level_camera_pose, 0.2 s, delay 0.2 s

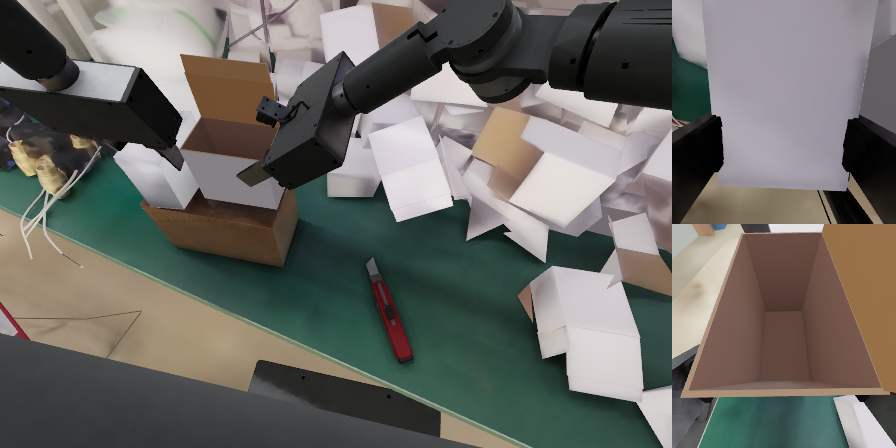R -105 329 326, -73 67 14, 19 1 98, 69. L -261 341 340, 6 96 27, 98 -1 -19, 59. Base. Head 12 58. Camera 562, 1 84 55, 100 -1 0
R474582332427567514519501598069 L435585335506596527598499481059 B500500500 E500500

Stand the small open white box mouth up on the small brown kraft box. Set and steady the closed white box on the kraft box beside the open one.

R473585331427567513519501598066 L435585335506596527598499481058
